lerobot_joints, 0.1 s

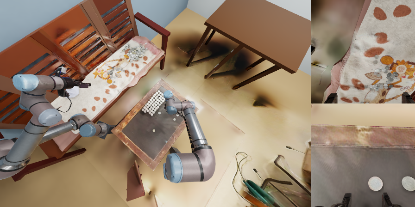R joints 112 -65 94 -97 -113 -44, 471 -248 32, -17 -48 -86, -94 33 0, 45. L joints 72 -127 113 -102 -81 -16, 370 539 352, 48 1 -87, -1 100 1, 88. Camera 250 -94 989, 23 9 -97, 34 -94 0
{"right_j1.pos": 112.2, "right_j2.pos": -65.5, "right_j3.pos": 94.2, "right_j4.pos": -96.8, "right_j5.pos": -112.6, "right_j6.pos": -43.5, "right_grip.pos": 51, "left_j1.pos": 72.1, "left_j2.pos": -127.0, "left_j3.pos": 112.6, "left_j4.pos": -102.4, "left_j5.pos": -80.6, "left_j6.pos": -15.7, "left_grip.pos": 100}

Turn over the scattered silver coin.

{"right_j1.pos": 109.4, "right_j2.pos": -67.8, "right_j3.pos": 96.4, "right_j4.pos": -105.0, "right_j5.pos": -106.0, "right_j6.pos": -49.0, "right_grip.pos": 51, "left_j1.pos": 72.1, "left_j2.pos": -127.0, "left_j3.pos": 112.6, "left_j4.pos": -102.4, "left_j5.pos": -80.6, "left_j6.pos": -15.7, "left_grip.pos": 100}
